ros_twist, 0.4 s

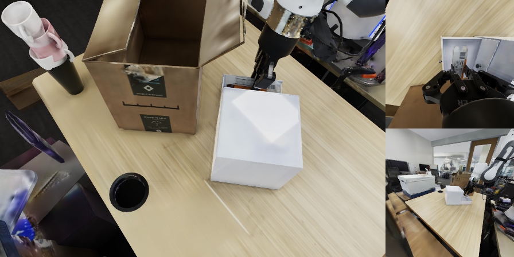R 438 -22 88, 21 -2 -98, 75 65 15, 34. Camera 819 174 620, -30 -34 -89, -75 66 0

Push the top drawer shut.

twist: {linear: {x: -0.001, y: 0.001, z: -0.001}, angular: {x: 0.00, y: 0.00, z: 0.00}}
gripper: {position: 0.034}
